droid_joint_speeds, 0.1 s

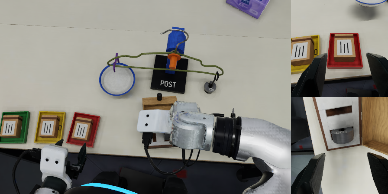R joints -92 -37 82 -22 45 76 38, 250 -38 74, 8 2 -100, 98 20 9, 56. L joints 63 46 -12 -57 -27 2 35, 144 193 77, 86 10 -49, 11 -99 0, 53. Camera 82 -9 712, 34 10 -94, 27 -96 0

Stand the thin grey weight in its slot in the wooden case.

[0.68, -0.61, -0.78, -0.50, 0.26, 0.11, -0.58, 0.32, 0.00, 0.00, 0.00, 0.00, 0.00, 0.00, 0.00, 0.36]
